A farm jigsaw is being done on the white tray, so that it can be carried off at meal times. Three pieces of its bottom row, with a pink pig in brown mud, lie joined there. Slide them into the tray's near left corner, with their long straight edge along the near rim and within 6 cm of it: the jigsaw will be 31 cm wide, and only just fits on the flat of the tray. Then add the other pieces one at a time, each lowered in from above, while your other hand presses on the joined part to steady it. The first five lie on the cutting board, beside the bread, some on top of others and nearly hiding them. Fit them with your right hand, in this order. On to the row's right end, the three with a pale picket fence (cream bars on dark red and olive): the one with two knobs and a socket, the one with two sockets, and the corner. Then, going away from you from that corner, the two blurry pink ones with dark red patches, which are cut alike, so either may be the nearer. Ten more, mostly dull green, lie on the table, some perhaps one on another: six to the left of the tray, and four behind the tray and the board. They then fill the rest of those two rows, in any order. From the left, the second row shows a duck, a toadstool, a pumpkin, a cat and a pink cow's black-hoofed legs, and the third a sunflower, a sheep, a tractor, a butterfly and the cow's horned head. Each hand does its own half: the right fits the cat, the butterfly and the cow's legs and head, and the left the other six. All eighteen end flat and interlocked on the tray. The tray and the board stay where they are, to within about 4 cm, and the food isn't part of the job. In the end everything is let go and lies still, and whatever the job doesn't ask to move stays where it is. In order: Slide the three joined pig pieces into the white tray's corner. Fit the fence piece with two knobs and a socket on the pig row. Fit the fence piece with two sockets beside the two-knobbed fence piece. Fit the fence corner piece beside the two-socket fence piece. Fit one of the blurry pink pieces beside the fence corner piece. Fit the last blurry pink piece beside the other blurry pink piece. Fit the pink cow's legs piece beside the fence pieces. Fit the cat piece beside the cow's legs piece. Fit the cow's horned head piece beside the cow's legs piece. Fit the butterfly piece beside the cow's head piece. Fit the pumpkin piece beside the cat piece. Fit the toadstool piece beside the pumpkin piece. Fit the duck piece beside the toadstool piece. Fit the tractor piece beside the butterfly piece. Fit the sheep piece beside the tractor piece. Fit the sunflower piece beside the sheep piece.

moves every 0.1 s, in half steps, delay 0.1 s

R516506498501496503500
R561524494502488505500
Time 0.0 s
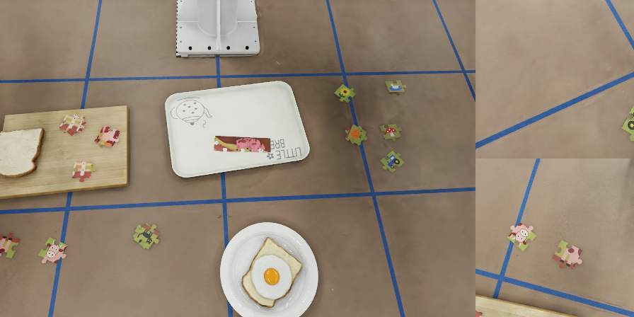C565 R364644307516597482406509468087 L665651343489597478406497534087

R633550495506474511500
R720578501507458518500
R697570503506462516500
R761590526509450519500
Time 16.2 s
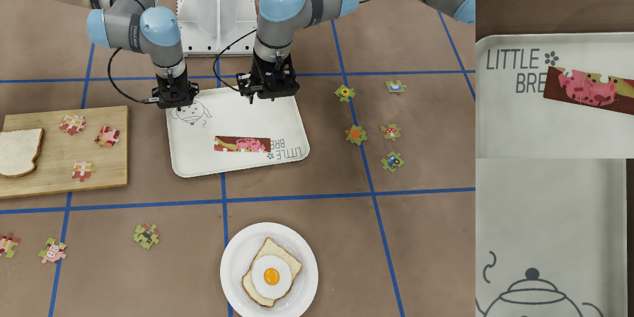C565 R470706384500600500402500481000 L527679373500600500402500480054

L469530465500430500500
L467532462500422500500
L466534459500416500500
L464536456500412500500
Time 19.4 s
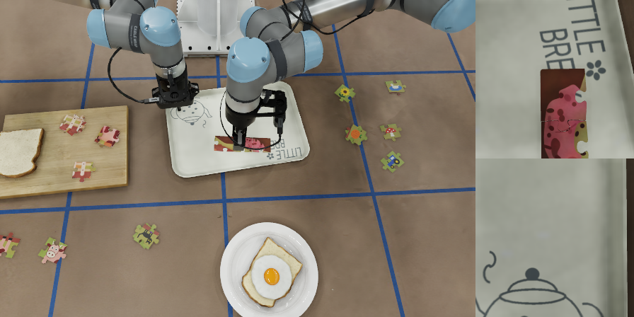C565 R470706384500600500402500481000 L513697354500600500498500400054

L514528504
L514526504
L512524503
L511522505
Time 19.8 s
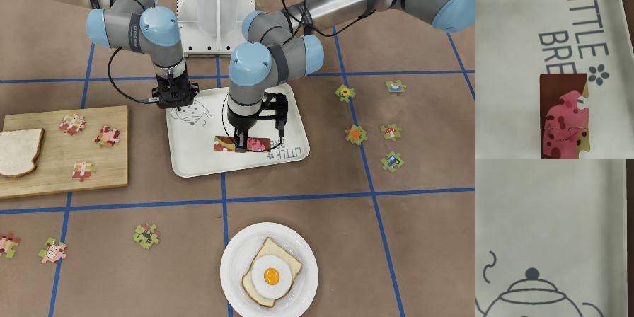C565 R470706384500600500402500481000 L515700354500600500498500400054

L509520504
L509520504
L509518504
L509518504
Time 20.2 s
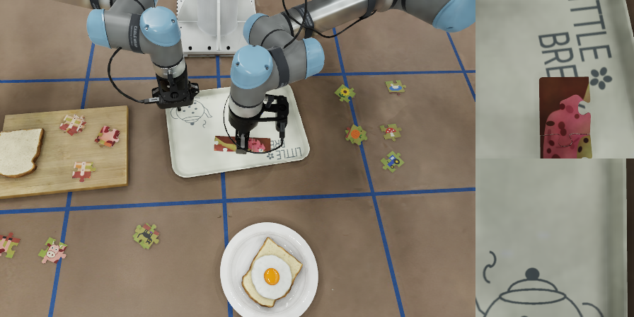C565 R470706384500600500402500481000 L515702354500600500498500400054

L509516504
L509514504
L507514503
L507514503
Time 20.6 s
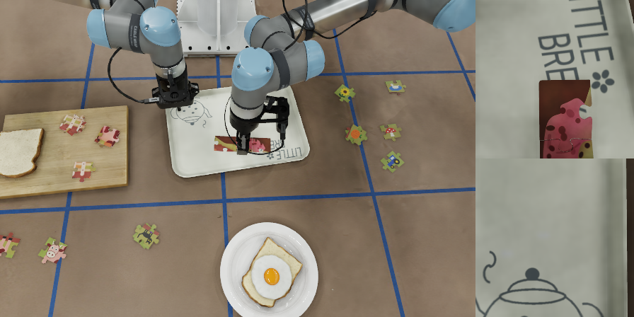C565 R470706384500600500402500481000 L516703354500600500498500400054

L507514503
L507512503
L507512503
L507512503
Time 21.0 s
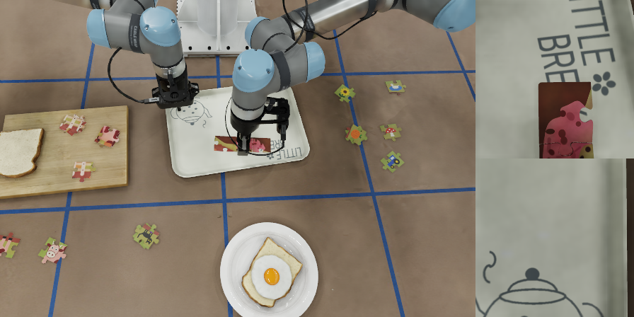C565 R470706384500600500402500481000 L516704354500600500498500400054

L505512504
L505512504
L505512504
L505512504
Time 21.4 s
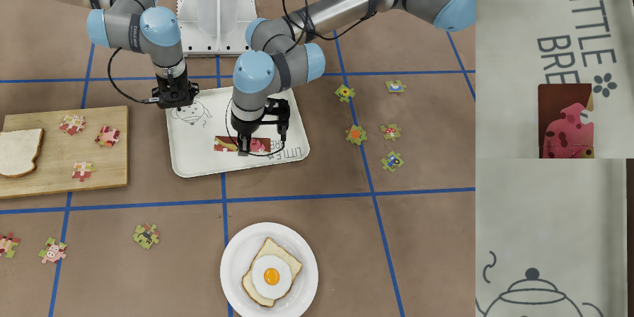C565 R470706384500600500402500481000 L517705354500600500498500400054

L505512504
L503510503
L503508503
L503506503
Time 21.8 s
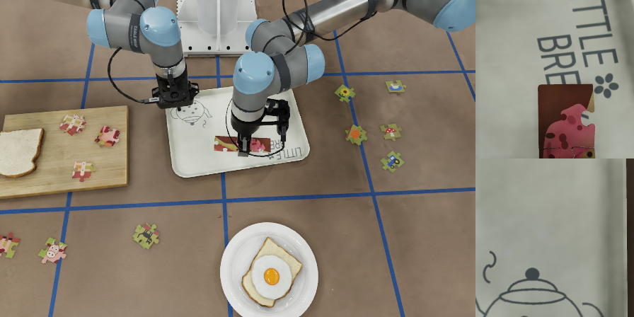C565 R470706384500600500402500481000 L517706354500600500498500400054

L503504503
L503504503
L503504503
L503504503
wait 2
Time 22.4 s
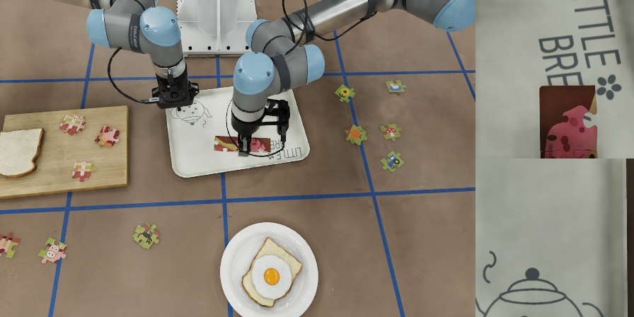C565 R470706384500600500402500481000 L517707354500600500498500400054

hold
hold
hold
L500502500
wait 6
L502500501
L502496501
hold
hold
hold
hold
L498498499500500500495
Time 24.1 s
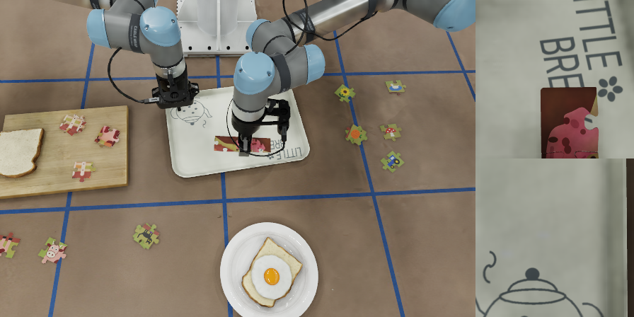C565 R470706384500600500402500481000 L517707355500600500498500400054

L498498499500498500495
L498498499500500500495
hold
L498498499500500500493
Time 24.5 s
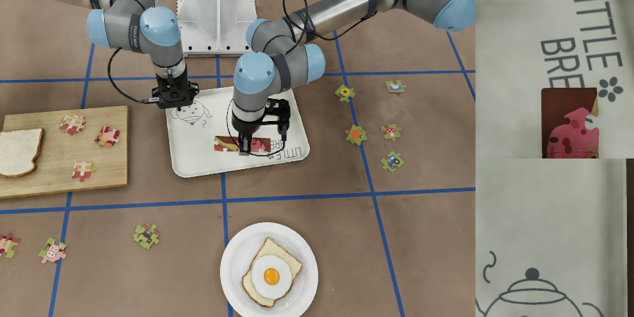C565 R470706384500600500402500481000 L518707355500600500498500400050

L499500497500500500494
L499500497500500500494
L499500497500500500494
L499500497500500500493
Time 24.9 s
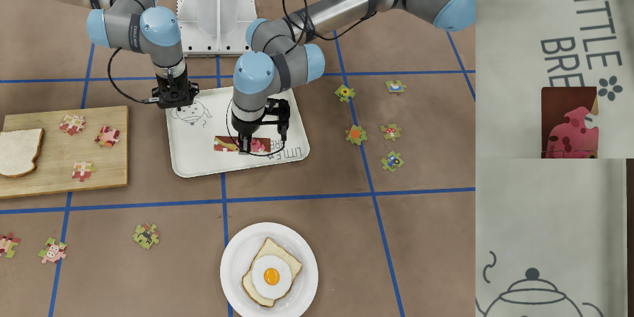C565 R470706384500600500402500481000 L517706355500600500498500400045

L501500498500500500493
L501500498500500500493
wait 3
L501500503
L499500506500498500490
L498500514
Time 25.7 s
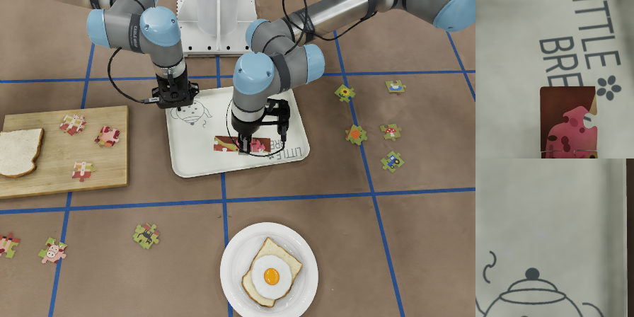C565 R470706384500600500402500481000 L517706354500600500498500400045

L498500521500494500490
L497502532500492500490
L498502540500492500490
L496502544500490500490
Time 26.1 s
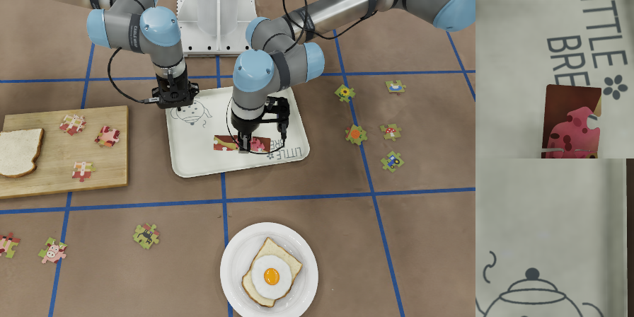C565 R470706384500600500402500481000 L517706356500600500500500400045

L496502549500490500490
L496502549500490500490
L496502549500490500490
L496502549500490500490
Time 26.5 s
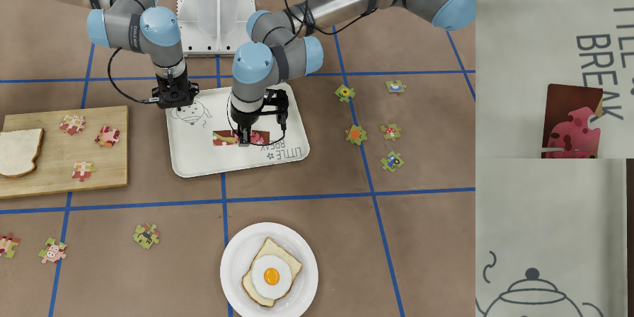C565 R470706384500600500402500481000 L516706361500600500504500400045

L498502549500492500490
L498502549500492500490
L498502549500492500490
L500502550500490500490
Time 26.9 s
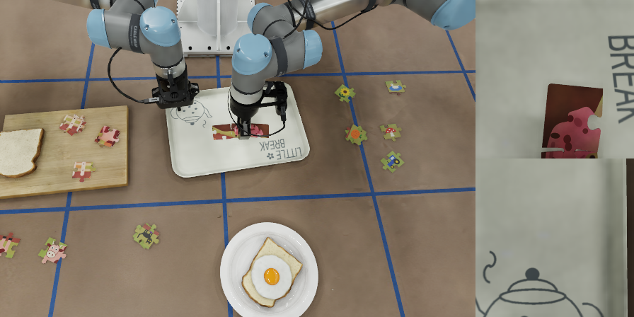C565 R470706384500600500402500481000 L516706366500600500508500400045

L500502550500490500490
L502500551500490500490
L503500549500490500490
L505500548501490498490
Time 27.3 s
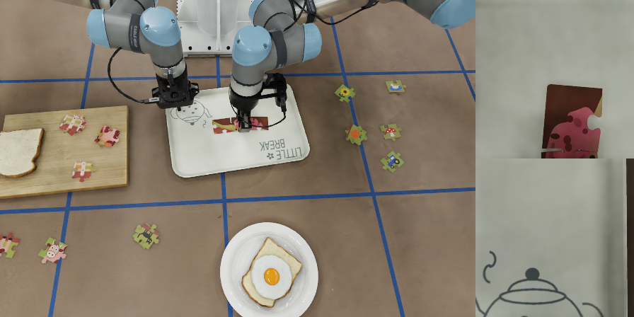C565 R470706384500600500402500481000 L516706372500600500512500401045

L507502549501490498490
L510502548501490498490
L512502547500490500490
L517502547500492500490
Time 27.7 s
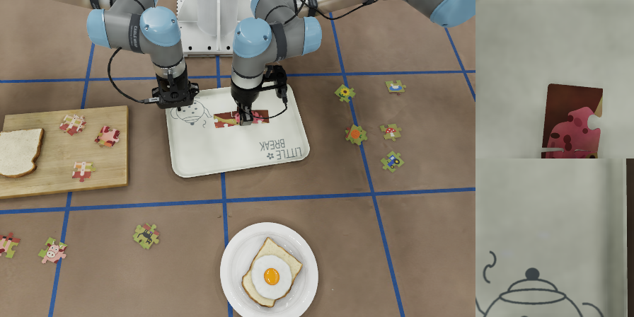C565 R470706384500600500402500481000 L517706377500600500516500401045

L519500546500494500490
L515500535
L517500531
L519500528
